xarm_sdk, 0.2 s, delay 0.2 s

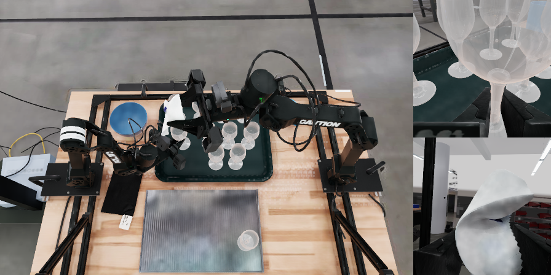R -11 85 537, -26 93 26, 97 25 7, 39. L 140 108 79, 65 -70 -29, -73 -68 1, 8. Camera -302 4 1047, 42 1 -91, -1 -100 -1
right.set_servo_cartesian([-11.4, 84.5, 536.8, 15.8, -74.0, -90.9])
right.set_gripper_position(412)
left.set_servo_cartesian([139.7, 107.7, 78.6, 177.7, -73.4, -44.8])
left.set_gripper_position(83)

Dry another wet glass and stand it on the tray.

right.set_gripper_position(374)
left.set_servo_cartesian([147.2, 121.5, 58.5, 180.8, -69.4, -46.8])
left.set_gripper_position(0)
